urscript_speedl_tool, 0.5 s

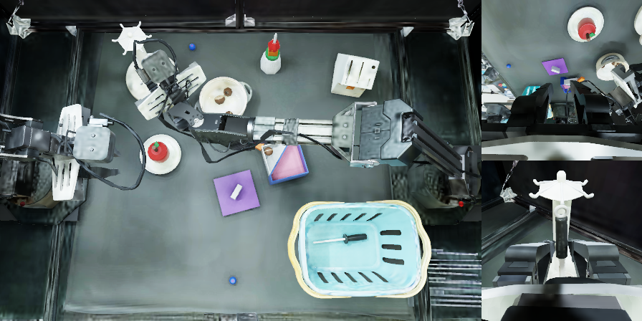R -190 700 355, -55 36 76, 81 -2 59, 14. L -227 607 125, 50 86 -1, 0 1 100, 24. Camera 850, 0 98 21, 100 0 0

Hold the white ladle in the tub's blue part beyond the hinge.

speedl(in_tool([-0.004, 0.002, -0.017, 0.00, 0.00, 0.00]), a=5) # right
rq_move(255) # right
speedl(in_tool([0.000, 0.000, 0.000, 0.00, 0.00, 0.00]), a=5) # left
rq_move(156) # left
